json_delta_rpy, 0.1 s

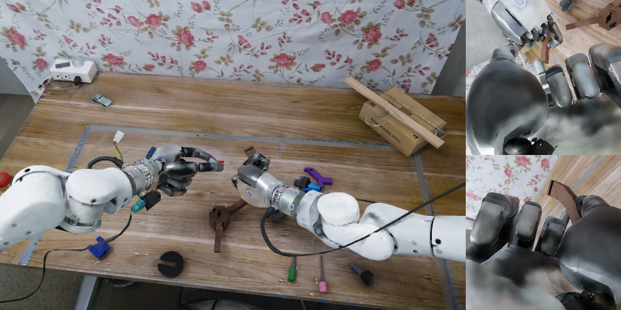R 544 -59 148, 76 2 -65, -8 -99 -12, 14, tips 34 -147 241, 32 -170 241, 29 -143 144, 51 -138 138, 63 -148 117. L 475 26 259, 4 -94 -34, 70 27 -66, 33, tips -44 148 230, -43 190 229, -14 157 133, 6 159 130, 23 168 117. Camera 36 -36 891, 60 4 -80, 6 -100 0

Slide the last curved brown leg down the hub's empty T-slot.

{"right": {"position": {"x": -19.0, "y": 7.1, "z": 11.7}, "rotation": {"roll": 1.1, "pitch": -4.3, "yaw": 1.3}, "grip": 0.00}, "left": {"position": {"x": -0.4, "y": -0.3, "z": -0.3}, "grip": 0.38}}
